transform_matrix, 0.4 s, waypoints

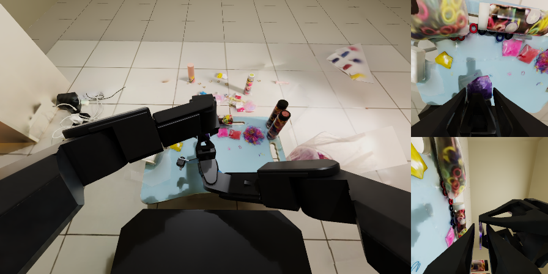R 545 35 104, 98 18 3, -3 -1 100, 21. L 550 32 114, 2 0 -100, 17 -99 0, 51. Base. Camera 220 23 646, 52 0 -86, 1 -100 1
right matrix: -0.182 -0.027 0.983 0.545 0.983 -0.005 0.182 0.035 0.000 1.000 0.028 0.104; gripper: 0.021
left matrix: 0.986 0.167 0.023 0.550 0.167 -0.986 -0.001 0.032 0.022 0.005 -1.000 0.114; gripper: 0.051
base: 0.000 0.000 0.000

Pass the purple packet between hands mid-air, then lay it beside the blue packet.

right matrix: -0.177 -0.028 0.984 0.548 0.984 -0.011 0.177 0.036 0.006 1.000 0.029 0.108; gripper: 0.010
left matrix: 0.986 0.167 0.024 0.551 0.167 -0.986 0.000 0.032 0.024 0.004 -1.000 0.114; gripper: 0.048
